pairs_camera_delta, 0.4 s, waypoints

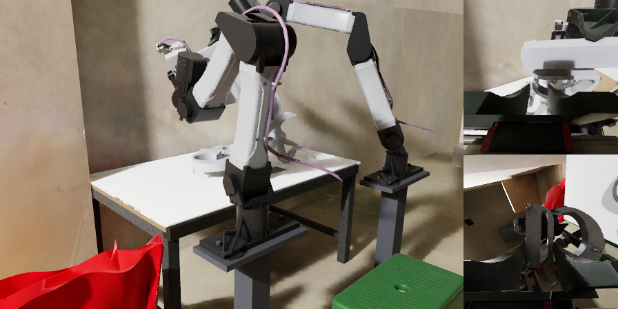R -42 -266 1116, -75 57 -32, 45 81 38, 60. L -83 -184 1133, 5 -46 88, 90 -35 -24, 39. Camera 378, 0 -96 -26

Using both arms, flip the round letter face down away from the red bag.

R: position x=+7 y=-20 z=+71 rotation rx=+2.9 ry=+6.0 rz=+2.8 grip=-41 | L: position x=-6 y=-3 z=-7 rotation rx=-0.3 ry=-1.6 rz=+0.2 grip=+1
